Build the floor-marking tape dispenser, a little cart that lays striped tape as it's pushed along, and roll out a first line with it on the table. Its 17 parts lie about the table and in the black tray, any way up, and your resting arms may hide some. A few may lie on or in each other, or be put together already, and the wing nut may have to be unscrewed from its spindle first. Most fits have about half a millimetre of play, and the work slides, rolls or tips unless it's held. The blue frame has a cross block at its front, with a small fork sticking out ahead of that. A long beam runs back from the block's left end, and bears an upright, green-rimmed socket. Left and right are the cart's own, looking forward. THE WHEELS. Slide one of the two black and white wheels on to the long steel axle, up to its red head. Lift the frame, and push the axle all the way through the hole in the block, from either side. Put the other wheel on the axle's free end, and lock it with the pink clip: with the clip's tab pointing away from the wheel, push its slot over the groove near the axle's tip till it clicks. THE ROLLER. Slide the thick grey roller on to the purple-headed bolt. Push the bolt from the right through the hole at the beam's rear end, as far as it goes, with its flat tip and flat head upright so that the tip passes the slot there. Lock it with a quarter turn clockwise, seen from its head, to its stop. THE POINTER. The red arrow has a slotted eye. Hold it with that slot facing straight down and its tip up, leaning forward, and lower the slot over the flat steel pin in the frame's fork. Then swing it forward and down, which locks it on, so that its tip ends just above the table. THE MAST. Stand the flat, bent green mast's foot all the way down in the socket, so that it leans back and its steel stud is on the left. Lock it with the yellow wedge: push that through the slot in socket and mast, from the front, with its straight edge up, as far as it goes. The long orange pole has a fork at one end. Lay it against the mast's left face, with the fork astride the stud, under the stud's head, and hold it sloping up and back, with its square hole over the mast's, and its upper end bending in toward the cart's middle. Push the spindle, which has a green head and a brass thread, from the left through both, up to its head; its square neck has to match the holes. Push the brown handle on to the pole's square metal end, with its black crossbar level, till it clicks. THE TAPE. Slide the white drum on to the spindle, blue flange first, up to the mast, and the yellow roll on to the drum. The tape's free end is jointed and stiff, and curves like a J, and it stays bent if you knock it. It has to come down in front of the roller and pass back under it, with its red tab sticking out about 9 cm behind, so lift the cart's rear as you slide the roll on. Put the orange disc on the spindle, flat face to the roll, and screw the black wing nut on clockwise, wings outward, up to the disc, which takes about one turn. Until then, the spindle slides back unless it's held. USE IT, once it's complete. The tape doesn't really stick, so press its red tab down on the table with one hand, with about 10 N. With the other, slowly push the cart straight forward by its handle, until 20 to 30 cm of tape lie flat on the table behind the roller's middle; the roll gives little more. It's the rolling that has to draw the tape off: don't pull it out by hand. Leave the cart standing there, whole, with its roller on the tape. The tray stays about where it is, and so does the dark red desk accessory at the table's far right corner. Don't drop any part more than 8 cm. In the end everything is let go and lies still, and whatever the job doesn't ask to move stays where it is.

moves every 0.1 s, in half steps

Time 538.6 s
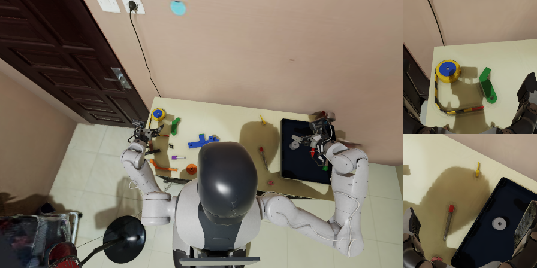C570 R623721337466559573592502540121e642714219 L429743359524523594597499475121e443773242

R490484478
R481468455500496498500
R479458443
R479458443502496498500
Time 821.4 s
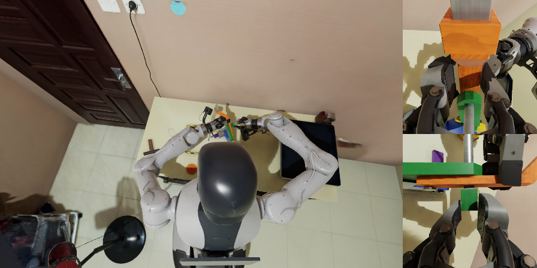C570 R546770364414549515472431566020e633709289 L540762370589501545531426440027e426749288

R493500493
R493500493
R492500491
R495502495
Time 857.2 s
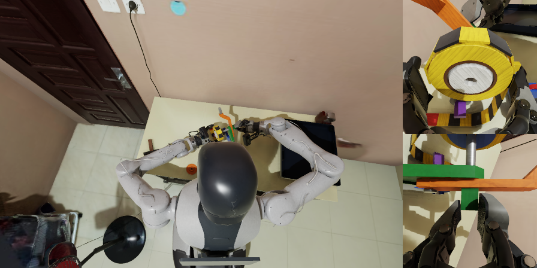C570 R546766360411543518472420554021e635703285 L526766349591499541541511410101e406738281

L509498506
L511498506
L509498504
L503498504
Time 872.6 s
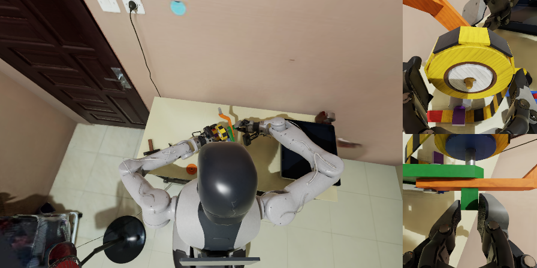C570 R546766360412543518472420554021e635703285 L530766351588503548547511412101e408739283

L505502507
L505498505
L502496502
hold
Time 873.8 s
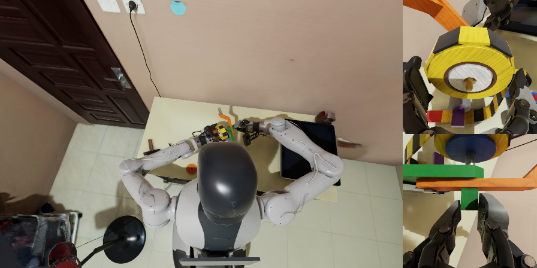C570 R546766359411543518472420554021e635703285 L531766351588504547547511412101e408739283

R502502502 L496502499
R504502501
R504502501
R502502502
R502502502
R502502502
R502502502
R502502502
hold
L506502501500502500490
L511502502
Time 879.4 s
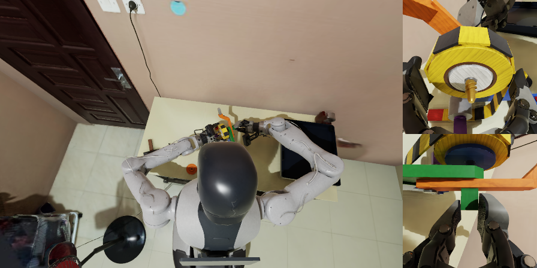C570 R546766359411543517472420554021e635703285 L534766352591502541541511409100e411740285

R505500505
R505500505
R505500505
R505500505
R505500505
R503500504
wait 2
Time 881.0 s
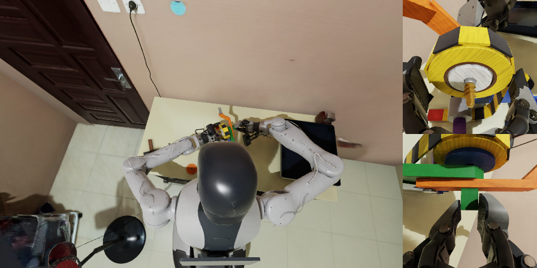C570 R546766359412543518472420554021e635703285 L535767353591502541541511409100e413740287

L513498506
L513498506
L507498503
L504498499
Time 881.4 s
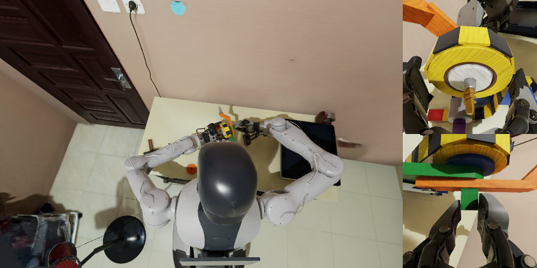C570 R547766360412543519472420554021e635703285 L537767354591503542541511409100e414740287

L504498499
L504498499
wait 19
L504498499500502500514
L504498499500502500514
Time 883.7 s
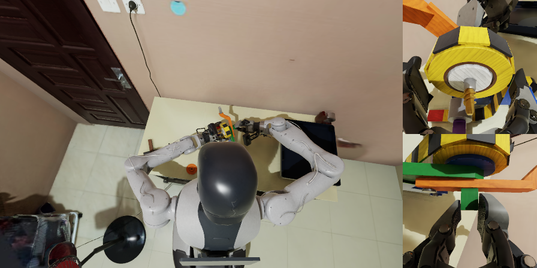C570 R546766360412543518472420554021e635703285 L537767354591503541540511409106e414740288

L502498498500500500512
hold
hold
L498504500
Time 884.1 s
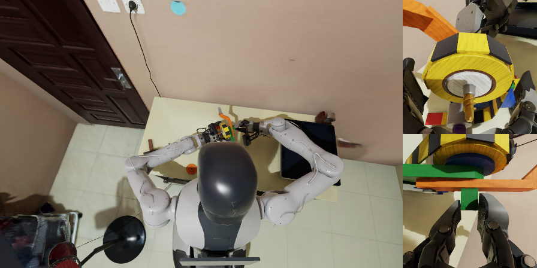C570 R546766359412543518472420554021e635703285 L537766353591502541541511409113e414740287

L498504500
L498502500
L496502501
L487502494
L478502490
L455502480
L439504471
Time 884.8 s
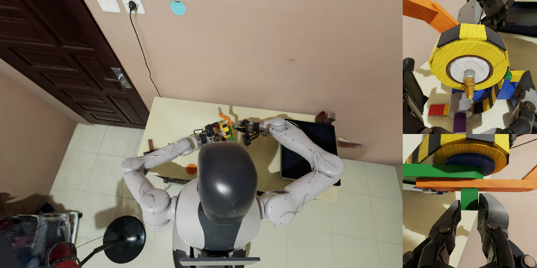C570 R546766359412543518472420554021e635703285 L531766351591502541541511409113e409738285

L441514467494500509500
L452518462489502518500
R501514514487500498490 L472518463487502527500
R499528529477500496490 L486520468486502533500
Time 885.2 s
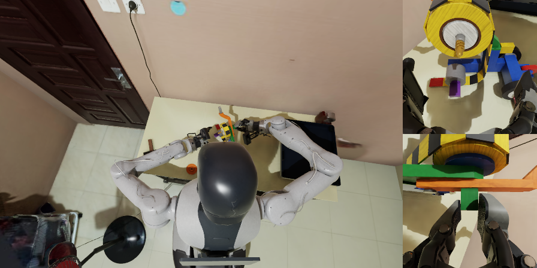C570 R546767361412544516472424558021e634703287 L523771344589520540539510408113e401733279

R498524523485500495490 L487518464484502536500
R497514507495500497490 L478518461484502536500e482480489
R498506498 L471518457484502536500e483482487
R500506498 L467518457484502534500
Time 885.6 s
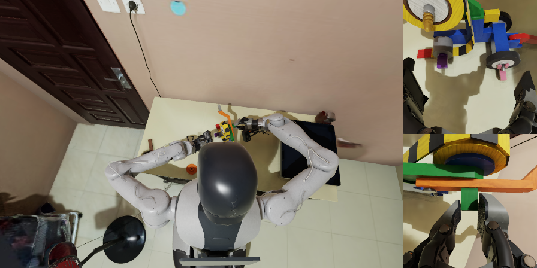C570 R546769363412546514471426561021e631703291 L518777335581548534535508407113e398728278

R500504498 L465516458486502533500
R502504498 L463516458486502535500
R502504498 L461518455486502535500
R502504498 L459516455486502535500
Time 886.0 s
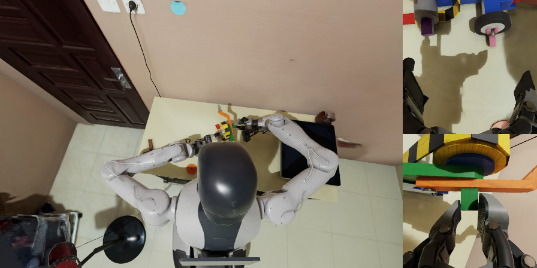C570 R546769363412546514471426561021e631703291 L511781327568568528533507406113e396724278

R502504498 L458516453484502536500
R502504500 L459514455484502536500
R502504500 L459514455486504535500
R500504500 L459512455486504535500
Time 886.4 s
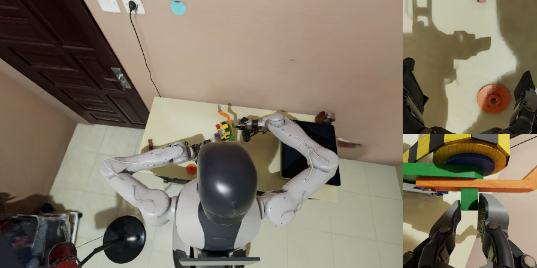C570 R546769363412546514471426561021e631703291 L499786317544588517530504405113e397720282

R500504500 L458510453486504535492e514502520
R500504500 L458508453486504535492e517502523
L463506456486502531469
L469504465489502527473
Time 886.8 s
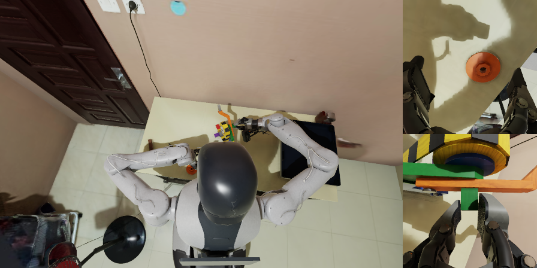C570 R546769363412546514471426561021e631703291 L491788308523597508528501404096e400720286

L474504472492502520483
L487502484496502511500e508470519
L489502486496502509473e508462523
L483500487496502513474
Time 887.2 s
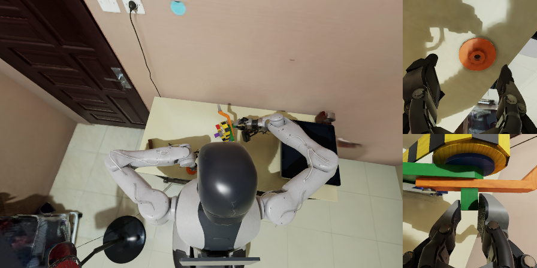C570 R546769363412546514471427561021e631703291 L486788304511599503528500404062e402715290

L483502487496502513484
L490502488496502509500
L492502489497502507500e510464519
L493500493497500507500e510456520
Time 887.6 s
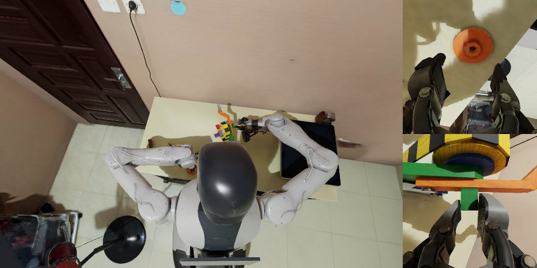C570 R546769363412546514471427561021e631703291 L484789301505600500527498404054e404712292

L489500498500502508500
L491502496499502506500
L491502494497500507500e510470512
L495500497e511462514
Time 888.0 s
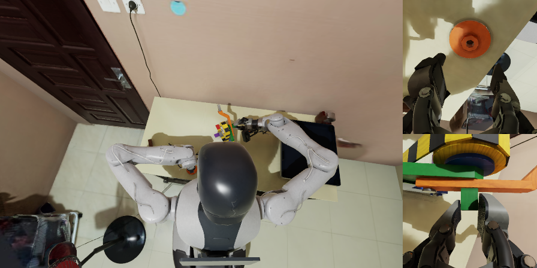C570 R546769363412546514471427561021e631703291 L482789299501600498527498404054e405707295

L497498505
L499500504
hold
hold
L500526500
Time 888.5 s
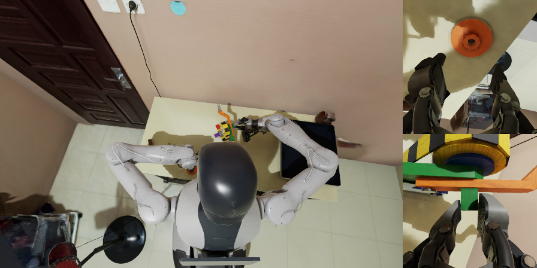C570 R546769363412546514471427561021e631703291 L482790300500600499527499404054e406705296

L500546500
L497544494
L499534496e507498507
L500530498e510492508
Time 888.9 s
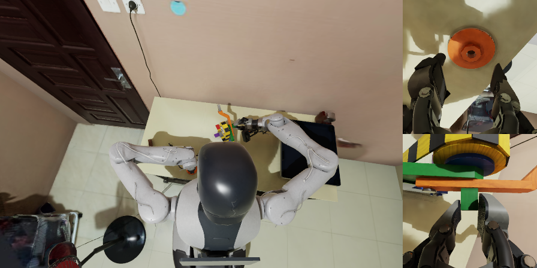C570 R546769363412546514471427561021e631703291 L482797299501600498527498404054e407707296

L498528500500500500500
L498520500
L498516498
L500514500
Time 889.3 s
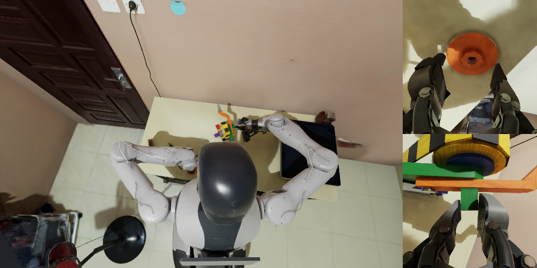C570 R546769363412546514471427561021e631703291 L482801299501600498527498404054e408708297

L500516500e507494507
L500516500e507494507
L498516500
L500512502
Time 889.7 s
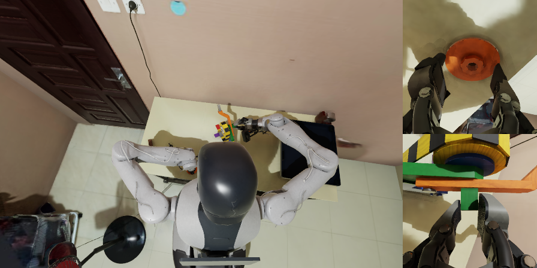C570 R546769363412546514471427561021e631703291 L482804299501600498527498404054e409708298

L500506500500500500460
L500502500500500500460
L500502500500500500460
L500502500500500500476
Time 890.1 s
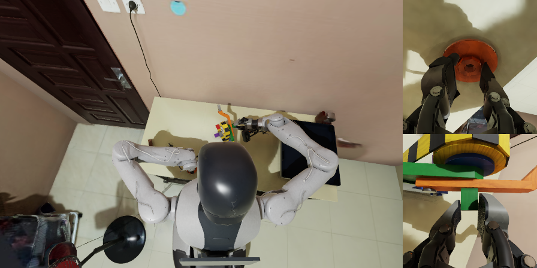C570 R546769363412546514471427561021e631703291 L482804299501600498527498404025e410708298

L500502500500500500476
L500502500500500500476
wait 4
L500500500500500500514
hold
hold
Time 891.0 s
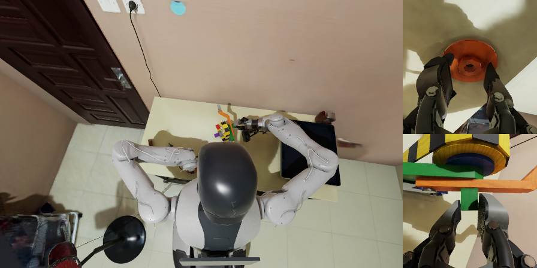C570 R546769363412546514471427561021e631703291 L482804299501600498527498404037e410708298

L500502500500500500491
L500502500500500500489
L500500500500500500492
hold
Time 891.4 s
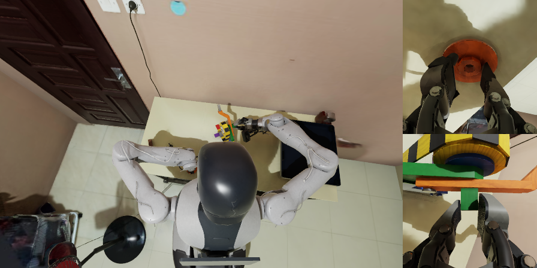C570 R546769363412546514471427561021e631703291 L482805299501600498527498404027e410708298

hold
hold
hold
L500500500500500500526
L500500500500500500526
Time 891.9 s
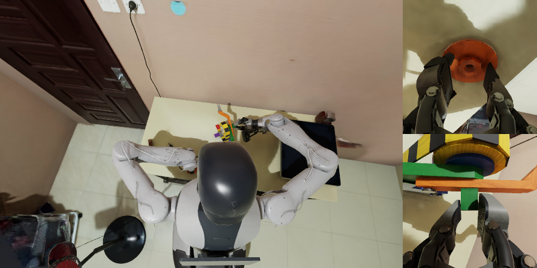C570 R546769363412546514471427561021e631703291 L482805299501600498527498404043e410708298

L500500500500500500517
hold
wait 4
L500498500
L500472500
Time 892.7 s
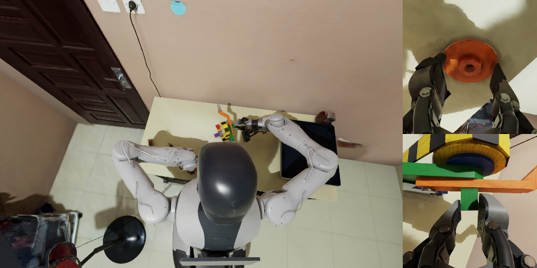C570 R546769363412546514471427561021e631703291 L482804299500600498527498404052e409707298

L500448502
L501426506
L501414506
L501444506
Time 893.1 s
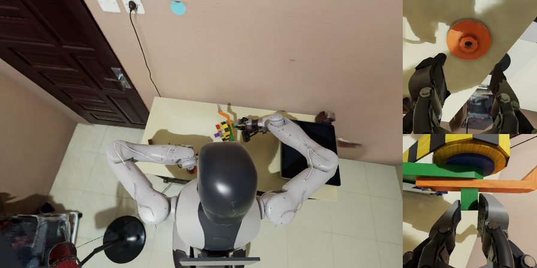C570 R546769363412546514471427561021e631703291 L482791299500600497527497404052e407702297

L501480506
hold
hold
L498524498
L498544500
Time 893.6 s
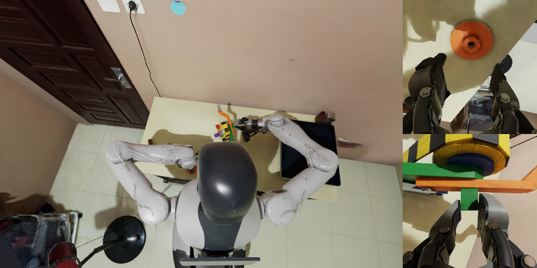C570 R546769363412546514471427561021e631703291 L482792300501600499527499404052e407701296

L498544498
L500536498500498498500
L500532498
L498530498e509502506
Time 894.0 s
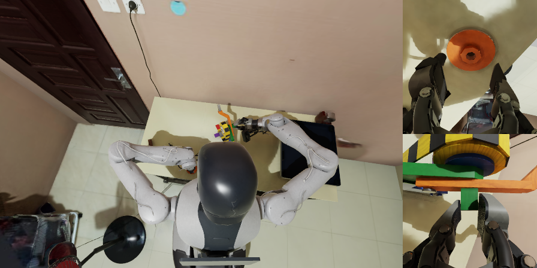C570 R546769363412546514471427561021e631703291 L482799300502600499527498404052e408705297

L498520500e510496508
L498514500
L500514500
L500518500
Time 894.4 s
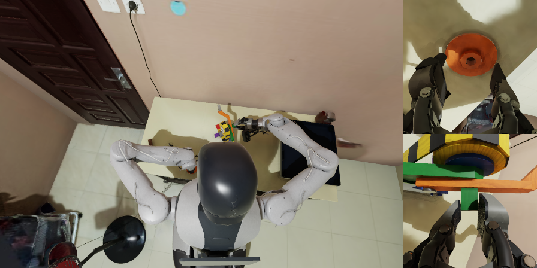C570 R546769363412546514471427561021e631703291 L482802300502600499527498404052e409705298

L500518500
L500518500
L500512500
L500506500500500502460
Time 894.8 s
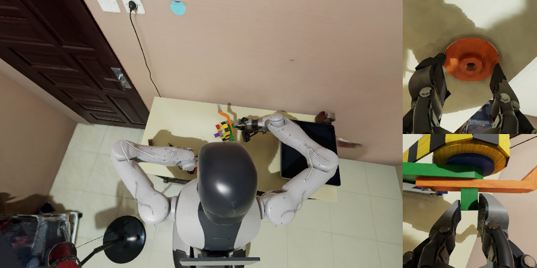C570 R546769363412546514471427561021e631703291 L481804300502600499527498404046e409706298

L500504500500500500460
L500502500500500500460
L500502500500500500477
L500502500500500500477
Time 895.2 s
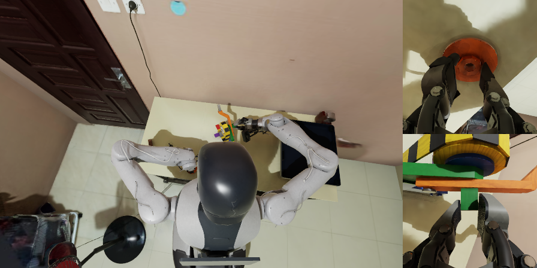C570 R546769363412546514471427561021e631703291 L482804300502600499527498404025e410706298

L500502500500500500477
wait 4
L500502500500500500514
hold
hold
L500500502500500500491
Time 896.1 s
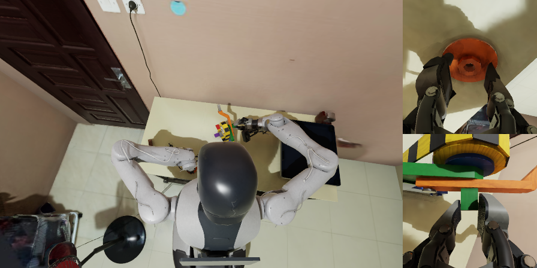C570 R546769363412546514471427561021e631703291 L482804300502600499527498404035e410706298

L500500502500500500489
L500500500500500500493
hold
hold
hold
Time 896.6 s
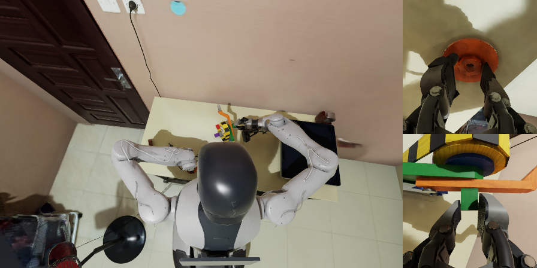C570 R546769363412546514471427561021e631703291 L482804300502600499527498404027e410706298

L500500500500500500526
L500500500500500500526
L500500500500500500517
hold
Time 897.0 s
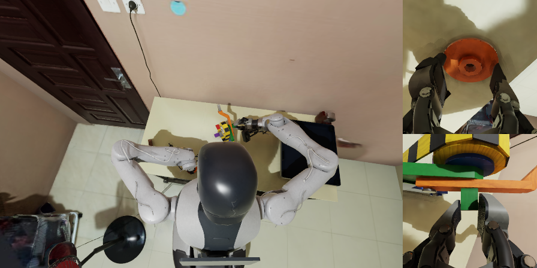C570 R546769363412546514471427561021e631703291 L482804300502600499527498404053e409706298

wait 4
L500498500
L500472500
L500448502
L501424506502496500500
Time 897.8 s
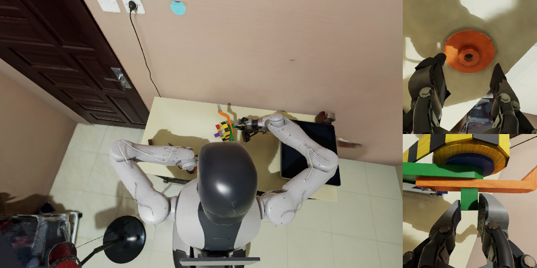C570 R546769363412546514471427561021e631703291 L481798299501600498528498404053e408703298

L501414506502492500500
L501444506502494500500
L501480506
hold
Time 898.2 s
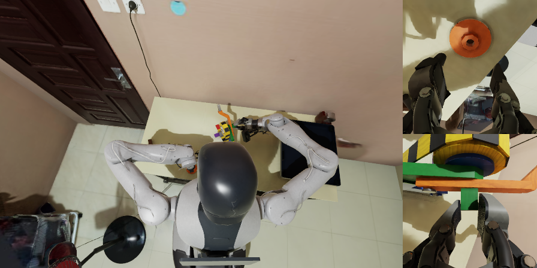C570 R546769363412546514471427561021e631703291 L482789300501600499531498405053e407699296

hold
L500524500
L500544500
L499542496
L499534496
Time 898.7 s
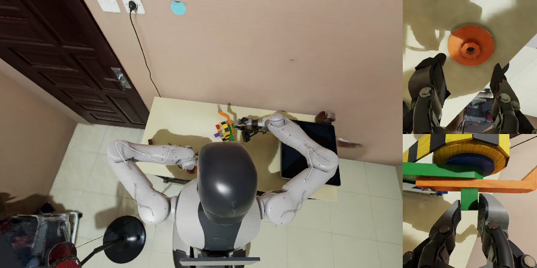C570 R546769363412546514471427561021e631703291 L482796300501600499531499405053e408702297

L500530500
L498528498
L500520498
L500516498
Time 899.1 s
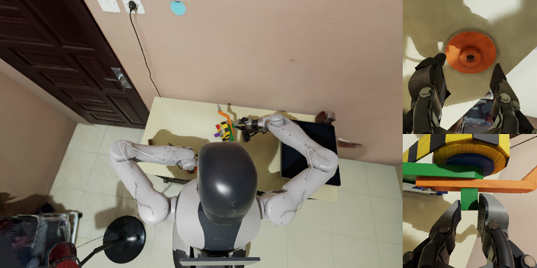C570 R546769363412546514471427561021e631703291 L482800300501600499531498405053e409704298

L500516500
L500516500
L500516500
L500516500
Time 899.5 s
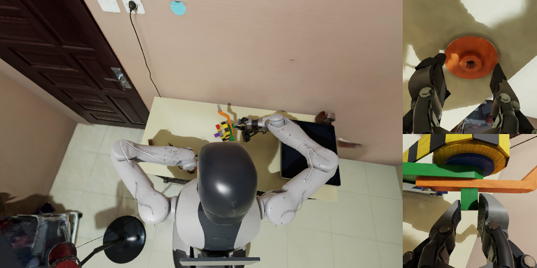C570 R546769363412546514471427561021e631703291 L482803300501600499531498405053e409706298

L500514500
L500508500500500500460
L500502500500500500460
L500500500500500500460
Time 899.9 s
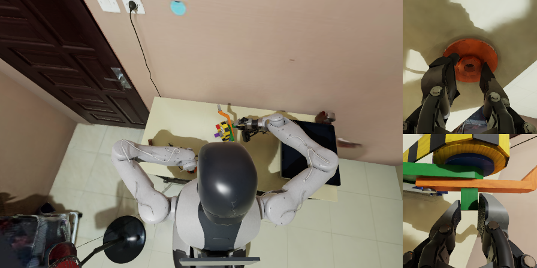C570 R546769363412546514471427561021e631703291 L482804300501600499531498405025e410706298

L500500500500500500476
L500500500500500500476
L500500500500500500476
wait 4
L500500500500500500514
hold
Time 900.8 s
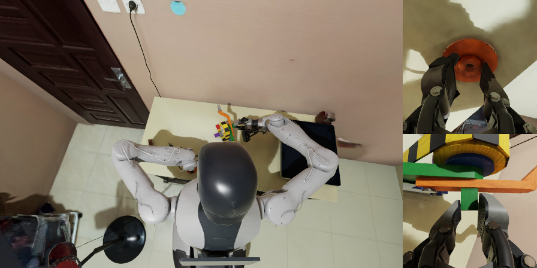C570 R546769363412546514471427561021e631703291 L482804300501600499531498405026e410706298

hold
L500500500500500500491
L500500500500500500489
L500500500500500500493
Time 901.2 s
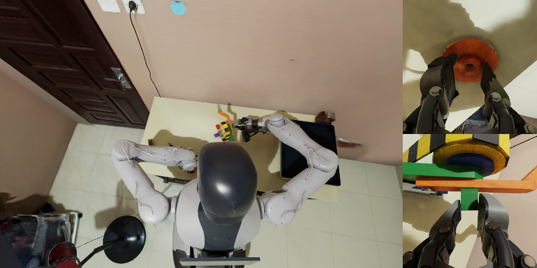C570 R546769363412546514471427561021e631703291 L482804300501600499531498405028e410706298

hold
hold
hold
L500500500500500500526
L500500500500500500526
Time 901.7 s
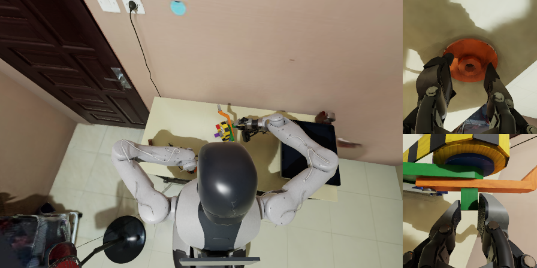C570 R546769363412546514471427561021e631703291 L482804300501600499531498405043e410706298

L500500500500500500516
hold
hold
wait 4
L500474500
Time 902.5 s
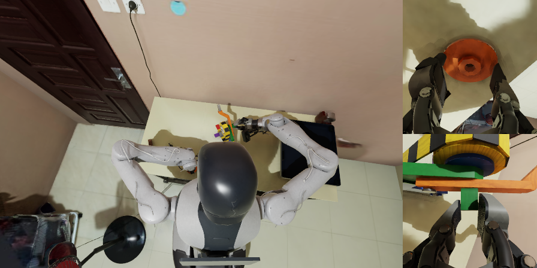C570 R546769363412546514471427561021e631703291 L482804300501600498531498405052e409705298

L500448500
L501424506
L501414506502504500500
L502444508
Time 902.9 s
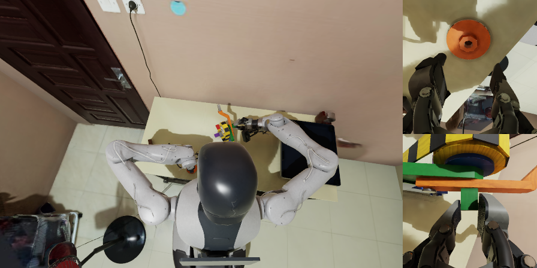C570 R546769363412546514471427561021e631703291 L481790300501600498530498405052e407700296

L501480506
hold
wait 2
L500524500
L500544502
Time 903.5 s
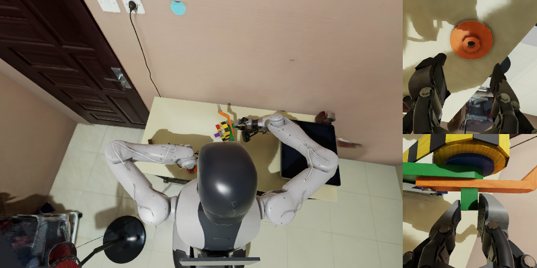C570 R546769363412546514471427561021e631703291 L482792301501600499529499404052e407700296

L500544498
L500536498
L500532500
L500528500
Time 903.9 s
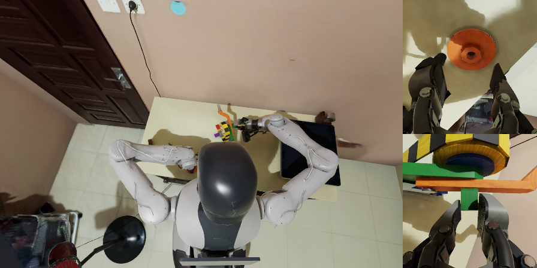C570 R546769363412546514471427561021e631703291 L481799301501600499529499404052e408703298

L500520500
L500516500
L500516500
L502516500
